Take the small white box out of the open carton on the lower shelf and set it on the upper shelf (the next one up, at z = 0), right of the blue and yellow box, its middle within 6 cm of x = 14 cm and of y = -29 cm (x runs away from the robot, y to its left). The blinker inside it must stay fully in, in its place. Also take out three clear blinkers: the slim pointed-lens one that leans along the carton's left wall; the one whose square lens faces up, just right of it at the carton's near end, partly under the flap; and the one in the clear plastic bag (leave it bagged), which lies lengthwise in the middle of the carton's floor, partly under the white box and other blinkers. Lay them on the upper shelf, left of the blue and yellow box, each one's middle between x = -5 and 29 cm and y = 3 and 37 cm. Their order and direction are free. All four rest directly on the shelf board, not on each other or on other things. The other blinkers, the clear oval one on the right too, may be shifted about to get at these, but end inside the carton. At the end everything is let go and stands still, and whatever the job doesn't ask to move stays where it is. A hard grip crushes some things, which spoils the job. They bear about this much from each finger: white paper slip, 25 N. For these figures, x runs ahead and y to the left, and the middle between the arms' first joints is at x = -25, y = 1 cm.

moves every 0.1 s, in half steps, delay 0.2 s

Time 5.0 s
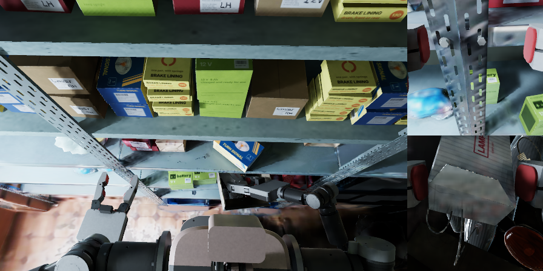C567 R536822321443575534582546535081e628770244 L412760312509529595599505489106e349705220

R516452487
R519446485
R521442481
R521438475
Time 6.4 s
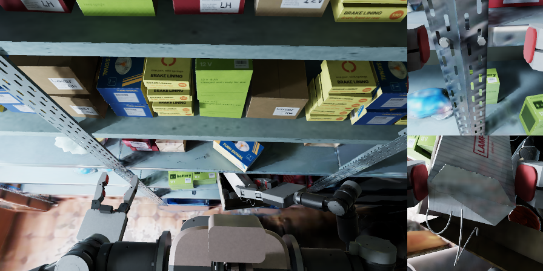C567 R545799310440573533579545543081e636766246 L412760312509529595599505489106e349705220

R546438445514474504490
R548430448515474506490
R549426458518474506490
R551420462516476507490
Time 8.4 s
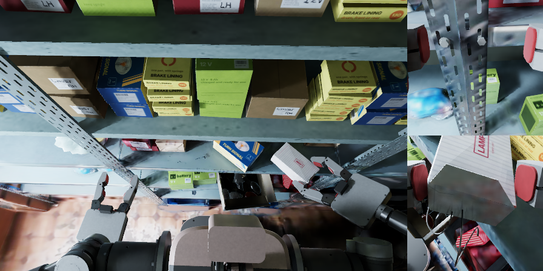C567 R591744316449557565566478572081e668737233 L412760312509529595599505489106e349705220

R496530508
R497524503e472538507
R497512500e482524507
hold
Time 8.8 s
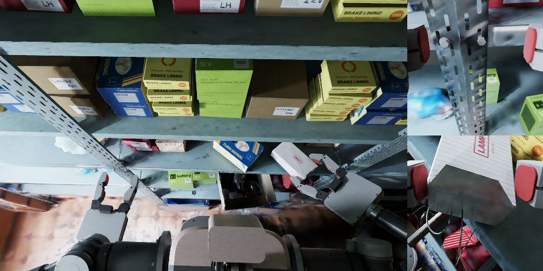C567 R590750318452557567567476570081e665742233 L412760312509529595599505489106e349705220

hold
hold
R500500500500500500533
R500500500500500500533
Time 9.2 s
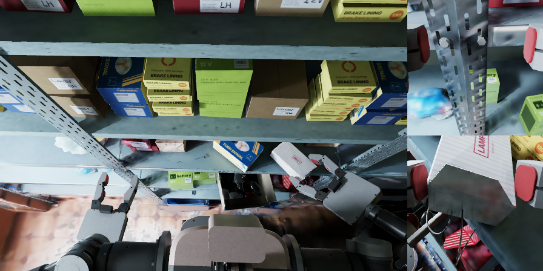C567 R590750319451556567567476570081e664744234 L412760312509529595599505489106e349705220

R500500500500500500533
hold
hold
hold
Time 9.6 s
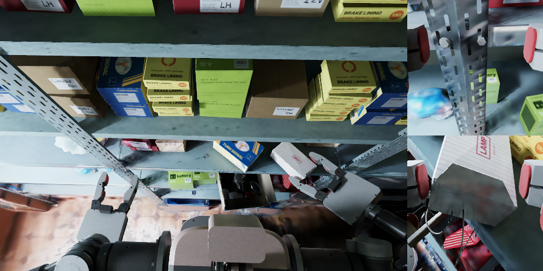C567 R590750319451556567567476570101e664744234 L412760312509529595599505489106e349705220

R500500500500500500505
hold
hold
R500500500500500500505
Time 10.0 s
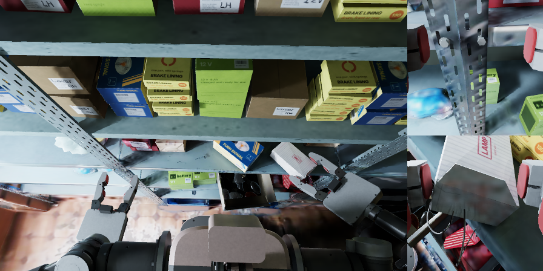C567 R590750319451556567567476570100e664744234 L412760312509529595599505489106e349705220

hold
R500500500500500500505
hold
hold
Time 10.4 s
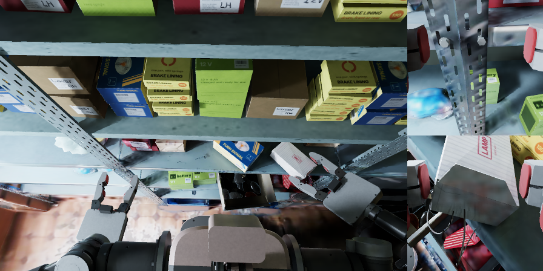C567 R590750319451556567567475570100e664744234 L412760312509529595599505489106e349705220

hold
hold
R500500500500500500505
hold
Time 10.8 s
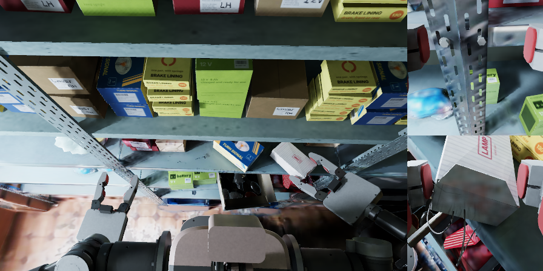C567 R590750319451556567567475570101e664744234 L412760312509529595599505489106e349705220

hold
R500500500500500500505
hold
hold
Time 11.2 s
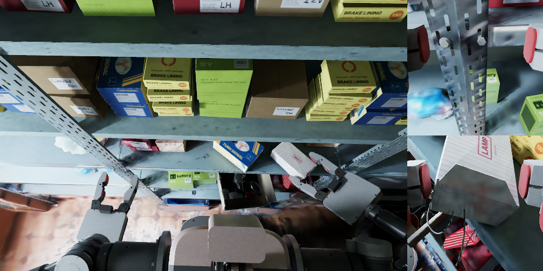C567 R590750319451556567567475570098e664744234 L412760312509529595599505489106e349705220

hold
hold
R500500500500500500505
hold
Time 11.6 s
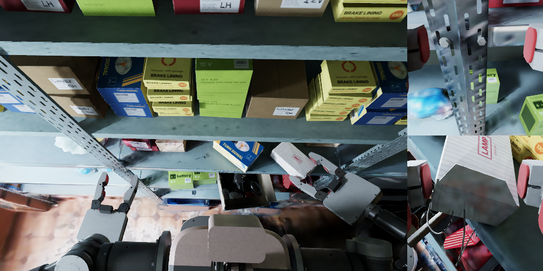C567 R590750319451556567567475570100e664744234 L412760312509529595599505489106e349705220

hold
hold
hold
R500500500500500500505
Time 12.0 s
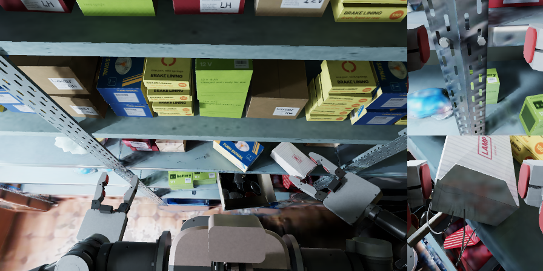C567 R590750319451556567567475570098e664744234 L412760312509529595599505489106e349705220

hold
hold
hold
hold
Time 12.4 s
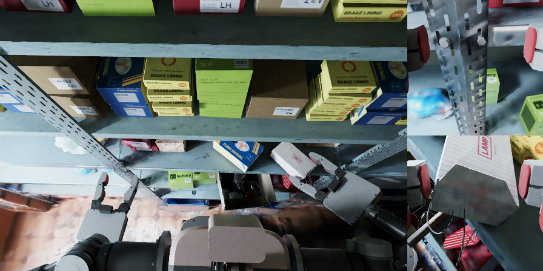C567 R590750319451556567567475570101e664744234 L412760312509529595599505489106e349705220

R500500500500500500505
hold
hold
R500500500500500500505
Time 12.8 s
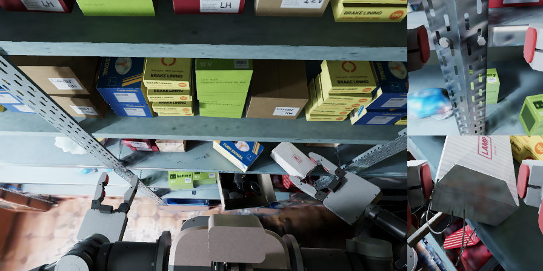C567 R590750319451556567567475570099e664744234 L412760312509529595599505489106e349705220

hold
hold
hold
hold
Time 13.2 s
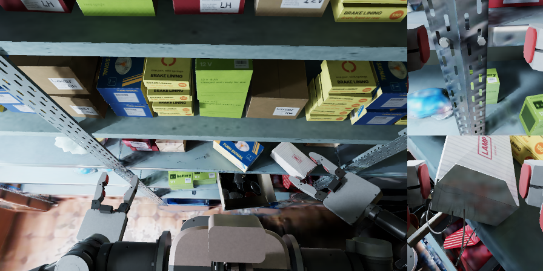C567 R590750319451556567567475570099e665742234 L412760312509529595599505489106e349705220

R514498486492504493506
R529494472485506484500
R536494468482506478500
R539498469481508477500
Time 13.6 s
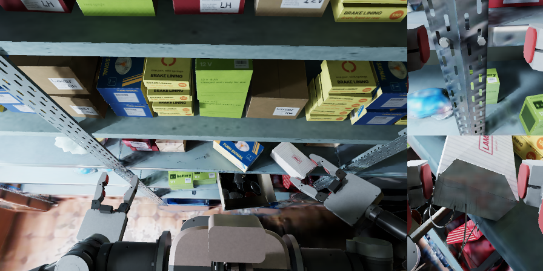C567 R592749315455562564567476570103e669730231 L412760312509529595599505489106e349705220

R541500467481508477500
R541500467480508478505
R520498484488504489500
R509500495
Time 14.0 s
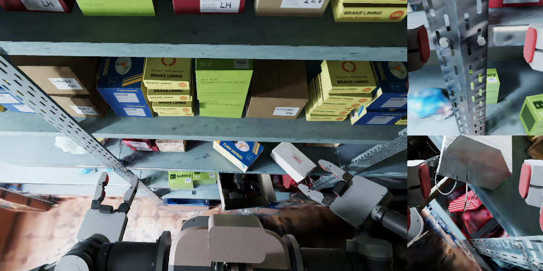C567 R600748308469577556567475570098e676700222 L412760312509529595599505489106e349705220

hold
hold
R500500500500500500505
hold
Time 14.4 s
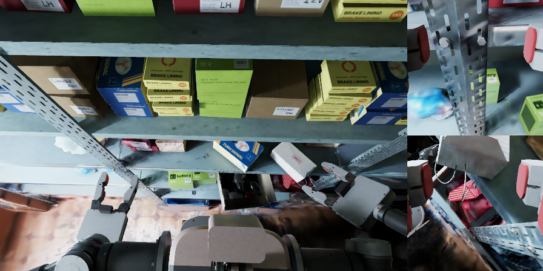C567 R601748308471578556567475570103e675692221 L412760312509529595599505489106e349705220

hold
hold
hold
R500500500500500500506
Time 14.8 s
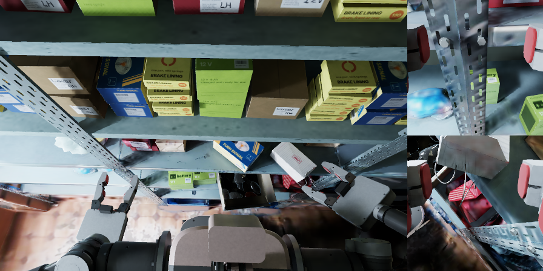C567 R601748308471578556567475570097e675692221 L412760312509529595599505489106e349705220

hold
hold
hold
hold
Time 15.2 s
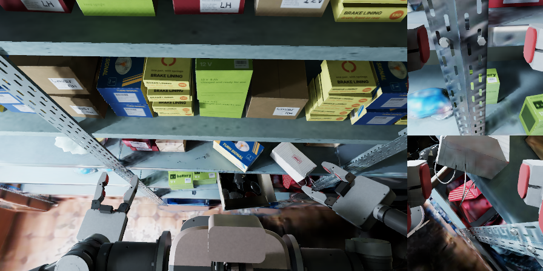C567 R601748308471578556567475570099e675692221 L412760312509529595599505489106e349705220

R500500500500500500506
hold
hold
R500500500500500500505
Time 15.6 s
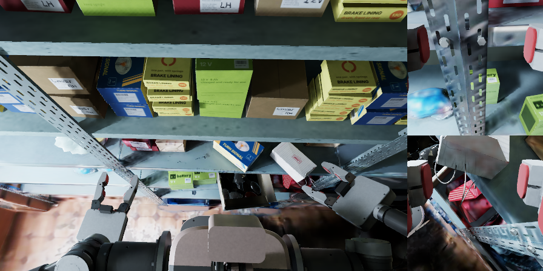C567 R601748308471578556567475570098e675692221 L412760312509529595599505489106e349705220

R500500500
hold
hold
hold
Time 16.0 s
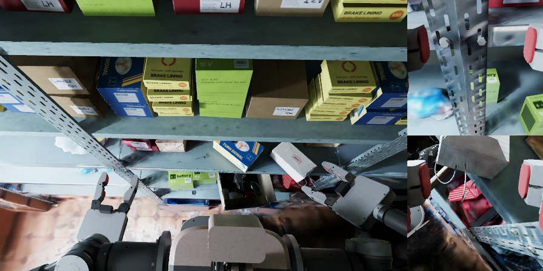C567 R601748308471578556567475570100e675692221 L412760312509529595599505489106e349705220

R500500500500500500506
hold
hold
R500500500500500500505
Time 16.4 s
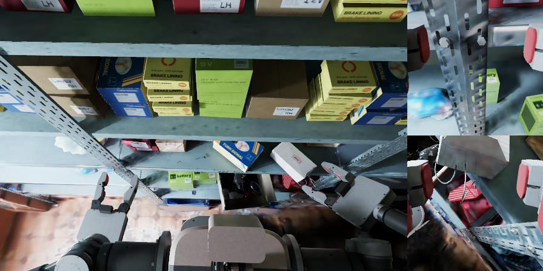C567 R601748308471578556567475570100e675692221 L412760312509529595599505489106e349705220

hold
R500500500500500500505
hold
hold
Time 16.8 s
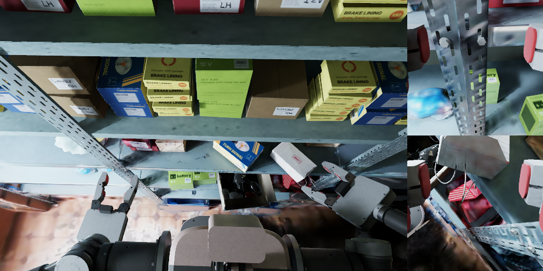C567 R601748308471578556567475570100e675693221 L412760312509529595599505489106e349705220

R496526488492504512500
R494552477482508522500
R483560475480508526485
R474564474478508528484
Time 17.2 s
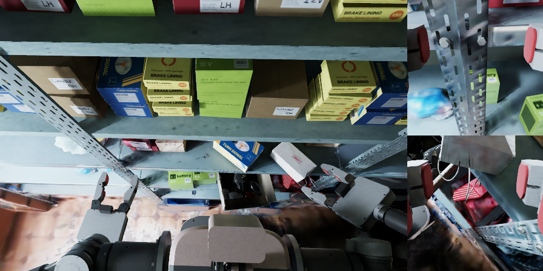C567 R600754305467579551571485569103e675701222 L412760312509529595599505489106e349705220

R460566479478508528485
R448568480482506525491
R437574482482506522511
R426570488483506521500e484548493
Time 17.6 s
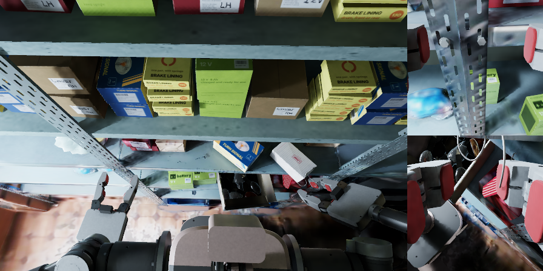C567 R594768301454578542576509565072e674721225 L412760312509529595599505489106e349705220

R426568490486504514500e493530503
R423570490486504511505
R423562503492502509494
R418562504492502506500
